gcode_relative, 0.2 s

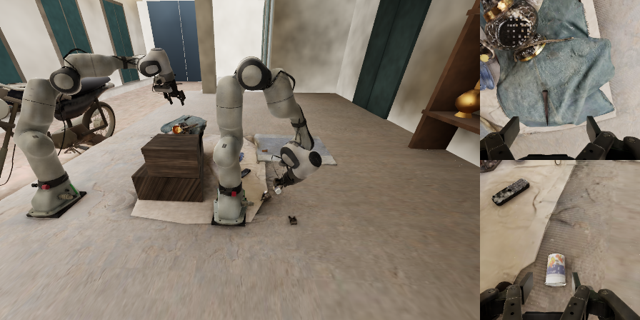R 115 -750 64, 54 26 -80, 29 -95 -12, 56. L 537 -60 415, 29 -8 -95, 26 97 0, 88. Camera -814 -565 745, 87 5 -49, 5 -100 0

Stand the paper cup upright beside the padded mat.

T1 G91 G1 X4.5 Y2.0 Z-7.6 A0.0 B0.0 C0.0 S55.2
T2 G91 G1 X0.0 Y0.0 Z0.0 A0.0 B0.0 C0.0 S87.7
